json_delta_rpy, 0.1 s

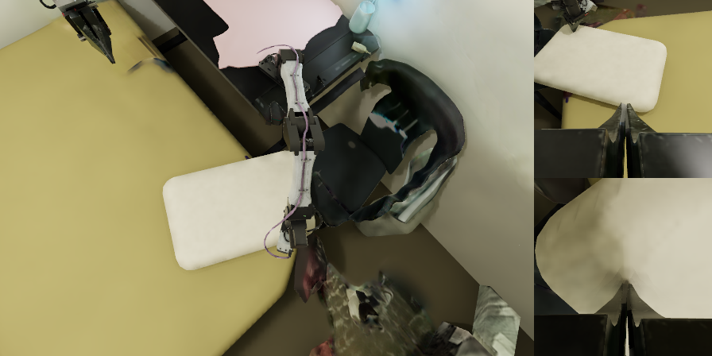R -343 -736 100, -8 -16 -98, -42 90 -11, 0. L -411 -60 519, -28 -95 -16, -96 29 0, 0. Camera -538 -662 1111, 25 11 -96, 65 -76 8

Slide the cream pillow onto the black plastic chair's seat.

{"right": {"position": {"x": -0.1, "y": -1.9, "z": 0.7}, "rotation": {"roll": -0.2, "pitch": -0.1, "yaw": -0.3}}, "left": {"position": {"x": -0.1, "y": 0.3, "z": 0.6}, "rotation": {"roll": 0.1, "pitch": 0.0, "yaw": -0.3}}}
